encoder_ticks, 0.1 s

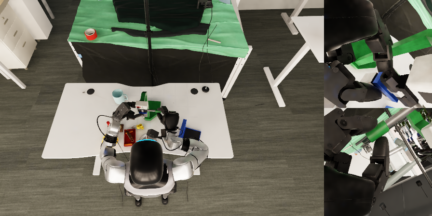R joints -37 -44 57 -39 2 61 -69, 329 -54 282, 81 44 -39, 47 -10 88, 16, tips 4 72 129, 2 96 125, -44 44 62. L joints -35 28 -10 -6 -12 47 -19, 344 47 250, -12 -90 -43, -99 13 1, 17, tips 17 -69 128, 17 -90 131, -33 -36 59. Camera -162 -46 1157, 50 -2 -86, -5 -100 0
1625,1542,2693,1609,2072,2737,1265,16,4,72,129,2,96,125,-44,44,62,1654,2369,1937,1982,1912,2586,1835,17,17,-69,128,17,-90,131,-33,-36,59

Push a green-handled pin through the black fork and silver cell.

1610,1572,2705,1613,2068,2777,1263,0,4,72,129,2,96,125,-44,44,62,1649,2367,1939,1987,1910,2588,1833,0,17,-70,128,17,-90,131,-33,-36,59
